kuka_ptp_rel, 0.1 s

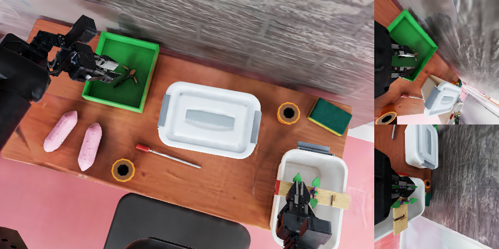R joints 55 -24 6 -136 -17 13 -19, 273 -224 166, 88 5 -47, 6 -100 0, 6. L joints -13 43 -19 -80 11 32 -65, 447 302 103, 20 -66 -72, -80 -53 26, 30. Camera 203 27 1049, 17 5 -99, 27 -96 0

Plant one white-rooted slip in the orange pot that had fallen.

R: PTP_REL {A1 0.10, A2 -0.02, A3 0.05, A4 -0.21, A5 0.09, A6 0.10, A7 -0.15}
R: GRIP(0.0)
L: GRIP(30.7)
